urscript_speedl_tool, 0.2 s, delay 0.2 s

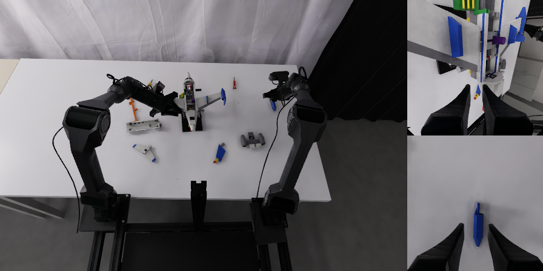R 358 855 693, -6 92 39, 99 0 14, 33. L -91 782 556, 74 68 2, 67 -74 6, 16. Camera 918, 2 87 49, 100 -2 0

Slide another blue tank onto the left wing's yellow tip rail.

speedl(in_tool([0.001, 0.000, 0.003, 0.00, 0.00, 0.00]), a=5) # right
rq_move(165) # right
speedl(in_tool([0.000, 0.000, 0.000, 0.00, 0.00, 0.00]), a=5) # left
rq_move(214) # left
